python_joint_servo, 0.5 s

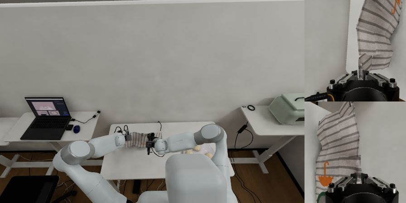R joints 46 81 -98 99 82 -31 31, 582 123 270, 71 35 -62, 69 -13 71, 12. L joints -76 -51 137 -108 -62 27 -3, 583 348 280, 61 15 -78, -77 -11 -63, 12. Camera -82 76 1356, 70 0 -72, -2 -100 -2
right.servo_j([0.808, 1.411, -1.716, 1.732, 1.423, -0.548, 0.534])
right.gripper.move(0.012)
left.servo_j([-1.334, -0.886, 2.399, -1.882, -1.085, 0.467, -0.051])
left.gripper.move(0.012)

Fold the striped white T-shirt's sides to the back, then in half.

right.servo_j([0.805, 1.424, -1.728, 1.762, 1.520, -0.548, 0.406])
right.gripper.move(0.000)
left.servo_j([-1.259, -0.818, 2.501, -2.069, -1.110, 0.455, -0.406])
left.gripper.move(0.000)
